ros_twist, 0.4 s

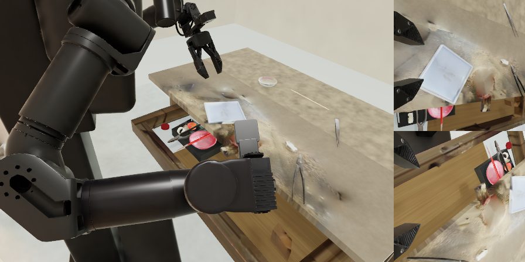R 257 -337 52, 20 58 -79, 97 -22 8, 89. L 327 185 114, 28 -54 -79, -92 -40 -5, 57. Camera 34 -772 603, 18 77 -61, 97 -23 0

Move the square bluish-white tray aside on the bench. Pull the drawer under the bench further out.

right_twist: {linear: {x: -0.071, y: 0.004, z: -0.050}, angular: {x: -0.16, y: 0.09, z: 0.67}}
right_gripper: {position: 0.081}
left_twist: {linear: {x: -0.027, y: -0.087, z: -0.007}, angular: {x: 0.18, y: 0.11, z: -0.55}}
left_gripper: {position: 0.040}
